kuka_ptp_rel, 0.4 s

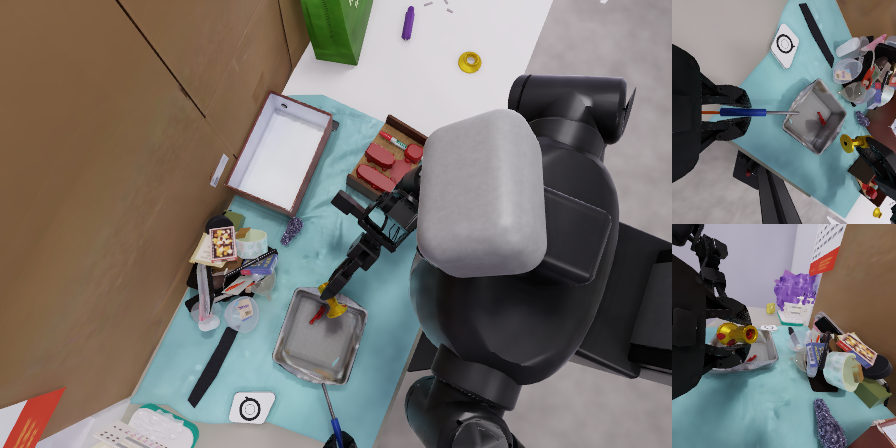R joints 27 0 17 -127 -72 60 -20, 222 147 135, 30 84 -45, 2 -47 -88, 34. L joints 78 22 51 -127 6 9 -65, 63 429 100, 24 -40 -88, -73 -67 11, 16. Camera 199 141 1059, 7 -16 -98, -91 -41 0

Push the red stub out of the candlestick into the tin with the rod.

R: PTP_REL {A1 -3.97, A2 -1.34, A3 11.25, A4 8.22, A5 -7.62, A6 -17.03, A7 -7.83}
R: GRIP(0.0)
L: PTP_REL {A1 0.00, A2 0.11, A3 -0.08, A4 0.00, A5 0.03, A6 0.12, A7 0.08}
L: GRIP(0.0)
